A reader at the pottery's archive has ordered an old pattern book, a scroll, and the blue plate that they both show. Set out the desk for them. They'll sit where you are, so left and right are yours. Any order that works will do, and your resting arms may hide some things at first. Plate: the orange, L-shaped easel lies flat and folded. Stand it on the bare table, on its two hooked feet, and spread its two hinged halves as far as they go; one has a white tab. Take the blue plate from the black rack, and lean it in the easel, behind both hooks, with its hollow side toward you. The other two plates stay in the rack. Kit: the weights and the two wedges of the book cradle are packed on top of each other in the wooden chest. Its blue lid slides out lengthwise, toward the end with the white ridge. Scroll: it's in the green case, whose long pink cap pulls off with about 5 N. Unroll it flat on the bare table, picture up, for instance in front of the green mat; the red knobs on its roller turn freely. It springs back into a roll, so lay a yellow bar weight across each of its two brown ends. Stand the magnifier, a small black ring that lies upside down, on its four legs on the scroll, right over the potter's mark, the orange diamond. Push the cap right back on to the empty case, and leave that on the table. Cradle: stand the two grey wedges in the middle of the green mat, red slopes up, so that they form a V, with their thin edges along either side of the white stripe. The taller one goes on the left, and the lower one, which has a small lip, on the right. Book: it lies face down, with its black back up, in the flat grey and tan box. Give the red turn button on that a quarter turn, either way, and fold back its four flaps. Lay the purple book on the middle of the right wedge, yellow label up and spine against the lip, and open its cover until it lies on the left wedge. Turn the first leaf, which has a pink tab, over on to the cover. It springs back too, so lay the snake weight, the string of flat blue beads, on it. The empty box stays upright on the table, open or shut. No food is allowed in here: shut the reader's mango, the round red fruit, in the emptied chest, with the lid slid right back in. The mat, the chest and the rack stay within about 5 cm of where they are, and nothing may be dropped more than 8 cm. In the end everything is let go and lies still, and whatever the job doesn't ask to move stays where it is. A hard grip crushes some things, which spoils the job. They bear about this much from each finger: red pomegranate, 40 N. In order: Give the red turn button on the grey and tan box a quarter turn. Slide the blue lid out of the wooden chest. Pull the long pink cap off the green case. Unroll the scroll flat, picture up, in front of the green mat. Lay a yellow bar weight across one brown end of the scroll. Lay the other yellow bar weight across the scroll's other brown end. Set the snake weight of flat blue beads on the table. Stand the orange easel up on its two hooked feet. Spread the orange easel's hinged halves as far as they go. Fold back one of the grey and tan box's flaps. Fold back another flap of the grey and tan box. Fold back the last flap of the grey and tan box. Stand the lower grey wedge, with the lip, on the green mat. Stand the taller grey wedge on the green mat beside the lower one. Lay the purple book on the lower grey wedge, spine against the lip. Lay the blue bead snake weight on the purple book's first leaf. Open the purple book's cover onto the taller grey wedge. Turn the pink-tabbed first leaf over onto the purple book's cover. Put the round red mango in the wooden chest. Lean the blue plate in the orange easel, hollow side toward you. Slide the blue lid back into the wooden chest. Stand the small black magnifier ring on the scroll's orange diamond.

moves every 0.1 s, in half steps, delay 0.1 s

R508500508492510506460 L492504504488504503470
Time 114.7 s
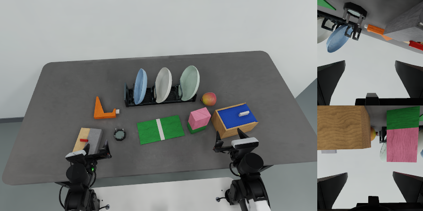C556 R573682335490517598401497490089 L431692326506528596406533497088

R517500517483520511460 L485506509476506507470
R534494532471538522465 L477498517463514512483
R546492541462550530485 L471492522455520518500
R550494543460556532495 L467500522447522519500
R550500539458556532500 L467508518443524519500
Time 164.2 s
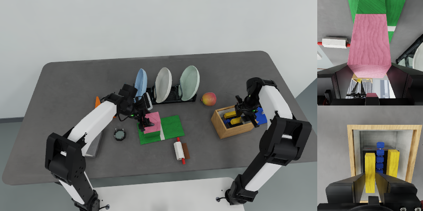C556 R595694355500600500473500596018 L491686350560579510479504598052

R498440494 L502484502
R496462494 L502484502
R496484494 L502486502
R498496496 L502488500
R498496498 L502492500
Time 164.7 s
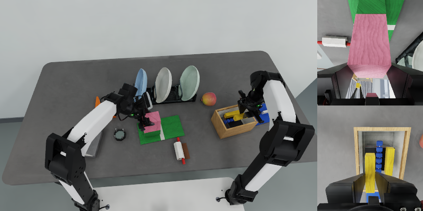C556 R595686355500600499473501596018 L492685350560579510479503598052

R498496500 L502494500
R498496500
hold
hold
hold
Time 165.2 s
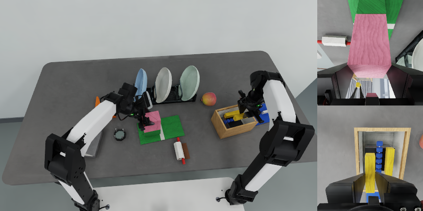C556 R595685355500600499473501596018 L492684350560579510479503598052

R478496495500488500490 L480492507500490498490
R455494488500476500490 L457484516500480500490
R417490477500456502490 L420472530500462500490
R395488472498444502490 L396468536498452502490
R385488470498438502490 L382468540498446504490
R386490468500438502490 L384472538496446504490
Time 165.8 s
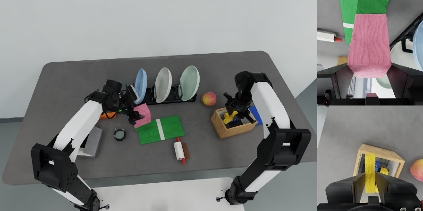C556 R578683351500600500446501584018 L477676356557578526457502590052

R392500460500438502490 L384478538498446502490
R396510456498438500490 L380484540498446502490
R405530451498438500490 L377490543500446502490
R409544445500438502490 L377496545500446502490
R413552443502438502490 L375496545500446502490
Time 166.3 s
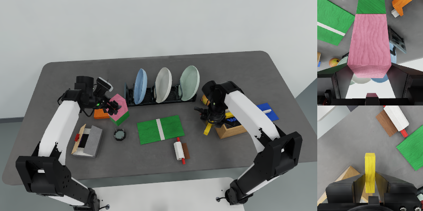C556 R552685339501600498411502546018 L449672364542579546423504564052

R411552445502436502490 L375498545502444502490
R426556458502442504490 L373504543502444502490
R442560469502450504490 L373506543500444502490
R459560482502460502490 L372508539500446502490
R467556488502464502490 L374512531502446502490
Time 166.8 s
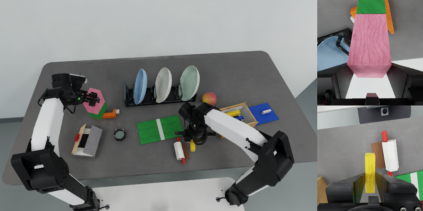C556 R536699327501600498400501501018 L420672374519579559404504526052

R476544497502472502490 L374516525502446504490
R482536499502478502490 L377518521502448504490
R490520501502488502490 L375522517502448504490
R496508502 L375524513502446502490
L377528513502446502490
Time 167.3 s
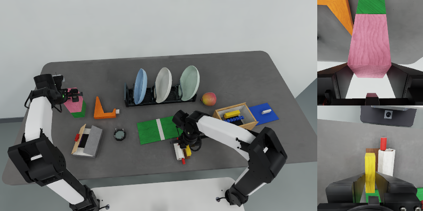C556 R532707325501600499401500484018 L393677378494579561401503487052

L379528511502446504490
L417526508502466504490
L456522504502482504490
L482522505502494504490
L488532503500496504490
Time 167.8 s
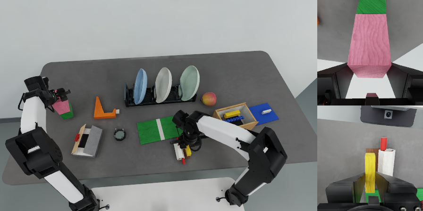C556 R532707325501600499401500484018 L375683380479579558408503462052

L490534499
L490528499
L490520501500496504490
L490516501500496504490
L490512499
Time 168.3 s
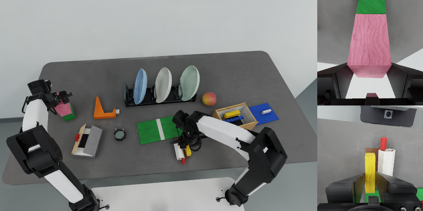C556 R531707325500600499401500484018 L375688380479579558408503462052

L490508499
L490506499
L490508499
L490508499
L492506500
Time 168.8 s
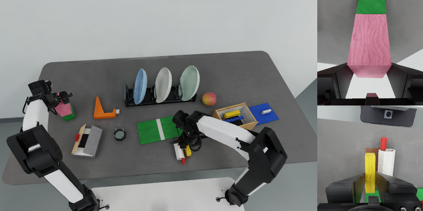C556 R532707325500600499401500484018 L375688380478578558408503462052

L494504498
L496504498
L498504498
L498502498
L498502498
L498502498
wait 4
R498512498 L500502500
R496524498500502504490
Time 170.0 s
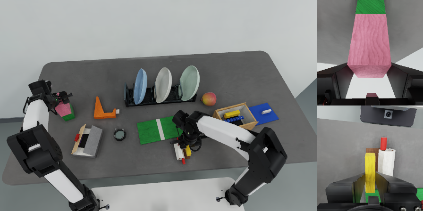C556 R532707325500600499401500484018 L374689381477578558408502461052

R496534500 L500504500
R496534502 L500504500
R496526504 L500504500
R496518502
R498508502 L500504500
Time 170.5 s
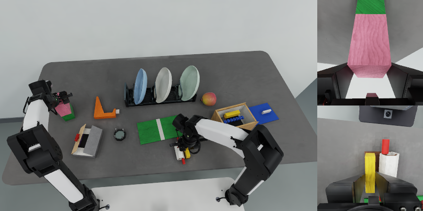C556 R531714325499600499401499484018 L374689381477578558408502461052

hold
hold
hold
hold
R498500500500500500514 L500502500502500500523
R500500500500500500510 L500502500502500500523
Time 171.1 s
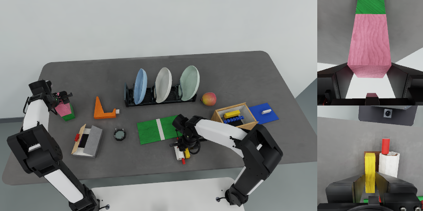C556 R531715325499600499401499484019 L374689380476578558408502460055

R500500500500500500506 L502500502502502498515
L504488506
L504488504
L504490504
L502492504
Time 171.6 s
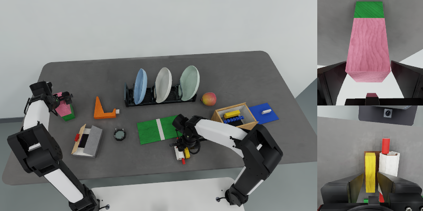C556 R531715325499600499401499484028 L374690380476579557408501460073

L502496502
L500496502
R500488500 L505482490
R500476500 L509468480
R504452502500506500500 L518450461
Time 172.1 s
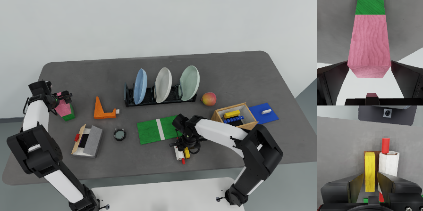C556 R531715325499600499401498484028 L374689380477578558408502460073

R512436501498510498500 L523444447
R530418510498530496500 L555460441
R543408514498548496500 L585484441496504498500
R564422530496558496500 L611500442496504498500
R580440538496558496500 L617502442498504500500
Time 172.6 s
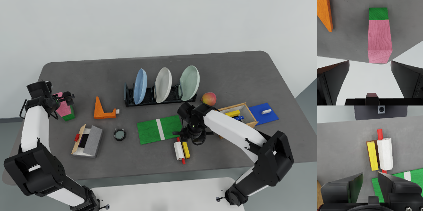C556 R535696330497600501400497505028 L387676368478577560407502463073

R590456547496558496500 L619502442
R589460551496558496500 L617502440498500500500
R591468553496558496500 L615504440498500500500
R593476553496556496500 L613506440498500500500
R593492553496556496500 L612512438498498502500
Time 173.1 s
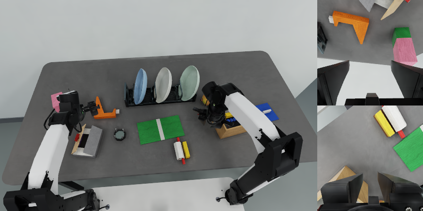C556 R555685343497600501414497551028 L418674355482576563405503469073

R593504553496556496500 L612514438500498502500
R595516555496556496500 L608518438
R595522555498556496500 L606522438500496502500
R587524551498552496500 L604528438500496502500
R578520546498546496500 L602528437502496504500
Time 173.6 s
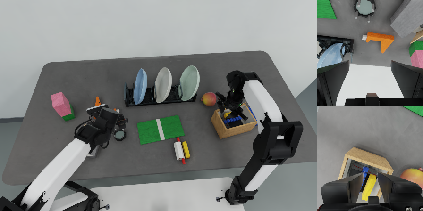C556 R577687358498600500445499584028 L448677342485575564403502474073

R564516538498538496500 L601530439502496504500
R557514529498532496500 L601528441504496504500
R543512520498524496500 L601524443506496502500
R533510516498520496500 L601522443506496502500
R520506507498512496500 L601522445506498502500
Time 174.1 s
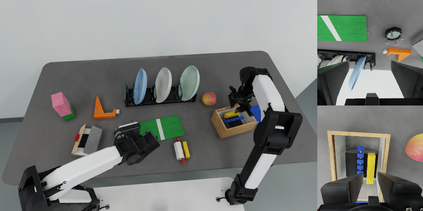C556 R590691366498600501469499595028 L477684327486575565402501478073

R512504501498506496500 L601522447508498502500
R508502496 L599530455508498504500
R506502496 L594536463508500504500
R506502496 L587544477506500504500
R508502496 L585550485508502504500
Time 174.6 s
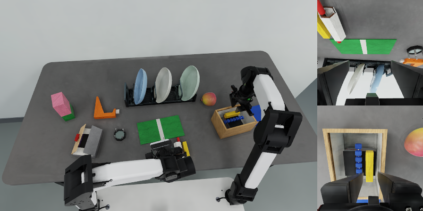C556 R591691367498600501473498596028 L502691316488574567402502480073

R506502498 L575548492508502504500
R502502498 L568544494508502504500
L554532497508502504500
L542530496506502506500
L528520498506500506500
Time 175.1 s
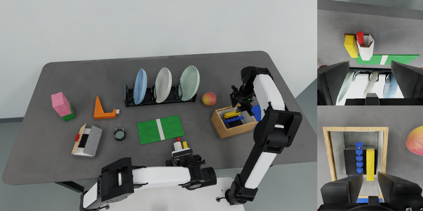C556 R592691367500600501473499596028 L524704313490572568402502483073

L518516499506500506500
L504508500506500506500
L494502502506500506500
L492498504506500506500
L492498504506500506500
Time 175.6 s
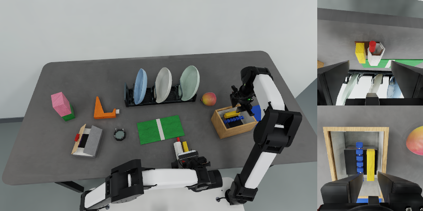C556 R592691367500600500473500596028 L528706312490572568401502483073

L490500503506500506500
L490500503506500506500
L492502502504500506500
L492502502
L496502500
hold
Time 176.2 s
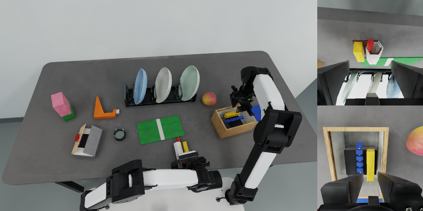C556 R591691367500600500473500596028 L527706312488570570401500483073

hold
R502516500 L500506500500500500460
R502532500500498500500 L500514500498500500460
R502538502 L500522500498500500473
R502534504 L502528500498500498493
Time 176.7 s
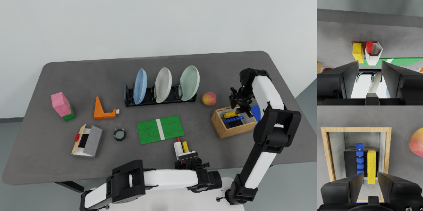C556 R591695366500600499473501596028 L527708312488570570401500483036

R502530504 L502538500
R502530504 L504546500
R502520504 L504530498
R502508504 L504512498
L504502500
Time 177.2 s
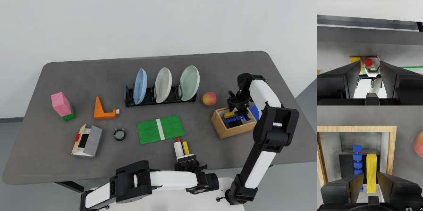C556 R591701366500600500473500596028 L527715312488570570401500483033

hold
hold
hold
hold
R502500500500500502479 L500502498498500500474
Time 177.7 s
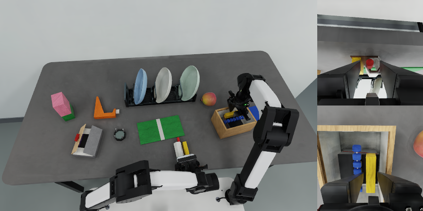C556 R591701367500600500473500596028 L527715312488570570401500483033

R502500500500500502479 L500500500498500500474
R500500498498500500489 L500500500500500500487
R500500498498500500489
R500500498500500500489
hold
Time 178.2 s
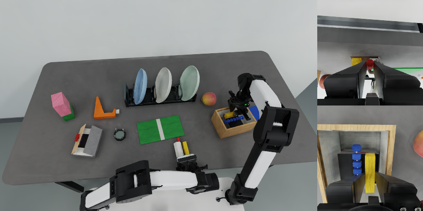C556 R592701367500600500473500596018 L527715312488571570401500483011

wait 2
R498486498
R496472498
R498448498 L494496500
R498428504 L488492499
R498420502 L476488497
R496422498 L468488494
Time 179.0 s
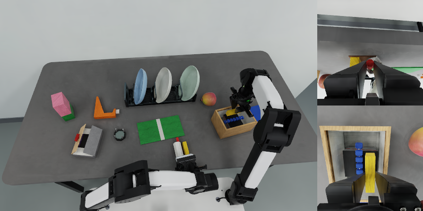C556 R592693367499600500473500596018 L525715312488571570401500483011

R483434485 L458494492
R469446476498500500490 L454496492
R438466459 L450498491
R415480447 L448498491
R403488441 L444500491
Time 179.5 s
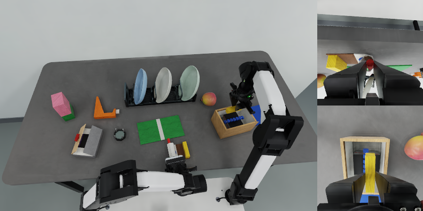C556 R584681361500600498472502596018 L514714310487571570401499484011

R407490445506504500490 L445500489
R407492451506506500490 L445500489
R406494453504506500490 L444498491
R414502469504506502490 L448500491
R421508482504506502490 L450502491
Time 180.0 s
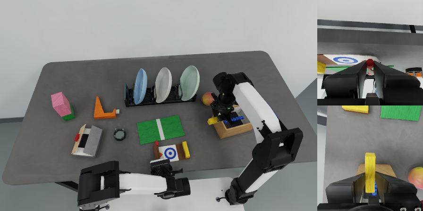C556 R563681348501600498471502596018 L500714308488571570401499484011

R432512494504506502490 L456504492500500498490
R440512499504504502490 L462506492
R454510501 L470510494
R464506502 L474512495
R480500503 L478512495
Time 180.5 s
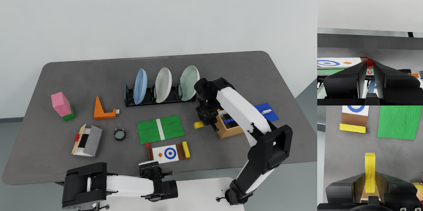C556 R547684345501600499472502596018 L489716306488571570401499484011

R490496503 L482512495
R496494504 L488508497
R496494504 L492506498
R496494504 L496504498
R496496502
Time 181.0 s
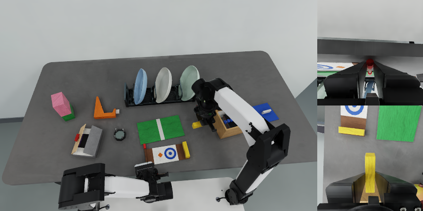C556 R546685345501600499472501596018 L485718305489571570401500484011

R496498500
hold
hold
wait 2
R481508489500486500490
R461516480500470500490
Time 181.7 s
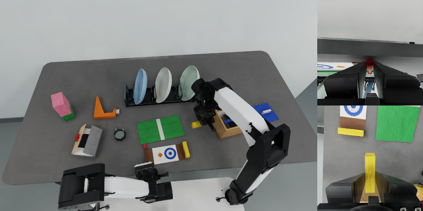C556 R545685345500600500472500596018 L486718305489571570401501484011

R430530462500446500490
R412540453500430500490
R403546449500422500490
R401548451500420500490
R403546451500422500490
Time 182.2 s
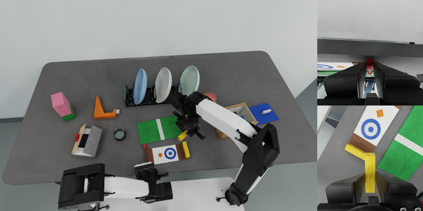C556 R526692334500600500431501572018 L485718305489571570401501484011

R400546453500422500490
R406540459500426500490
R410536467500430502490
R413532475500434502490
R413532477500436500490
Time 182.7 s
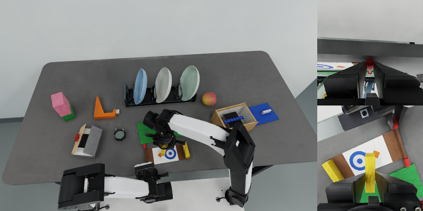C556 R503702323500600499402500521018 L485718305489571570401501484011

R423532480500442500490
R435534480500450500490
R465534488500470500490
R484534493500486500490
R496532498
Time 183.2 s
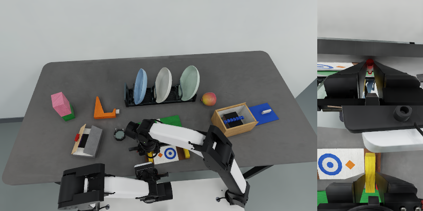C556 R488709318500600499401500485018 L485718305489571570401501484011

R498534496
R498526498
R498518500
R500510502
R500508500
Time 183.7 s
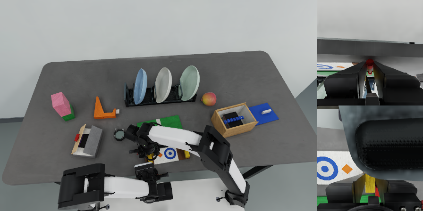C556 R487714318500600499401500484018 L485718305489570570401501484011

R502506500
R500506502
R500506500
R500506502
R500504502
hold
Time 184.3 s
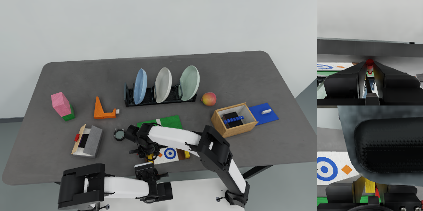C556 R488715318500600499401500484018 L485718305489570570401501484011

hold
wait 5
R502500500500502500514 L500500500500500500524
R502500500500502500514 L500500500500500500524
R500500500500500500510 L502500500500500500517
L508500500
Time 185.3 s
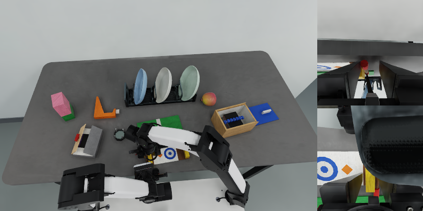C556 R487715318500600499401500483030 L484718305487570570401498483032

L508500500
L510500501
L508500500
L506500500
L506500498
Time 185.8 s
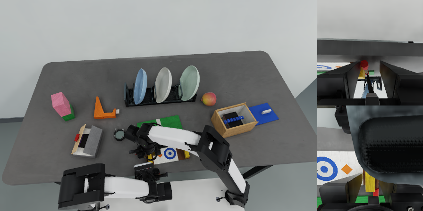C556 R487715318500600499401500483031 L484718305487570570401499483033

R500488500 L507492490
R500474500 L505484482
R510456503500504500500 L502466472
R522446505500508500500 L498450470
R557446517500522498500 L475426509500500500500
